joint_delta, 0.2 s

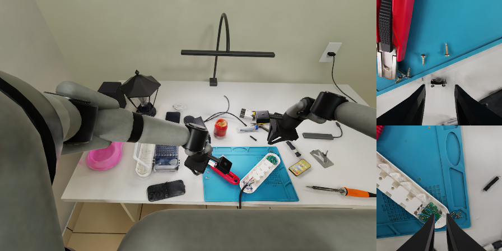R joints -29 60 -39 -105 -5 28 -66, 490 -249 107, 0 26 -97, 99 -14 -4, 13. L joints -55 20 -91 -88 -8 38 -49, 417 17 27, 0 0 -100, -90 44 0, 33. Torso joints 680. Base. Camera 61 60 639, 69 -1 -73, 0 -100 1

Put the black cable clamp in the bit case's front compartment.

R500500500500500500500501 L507497502514496493501501 B500500500
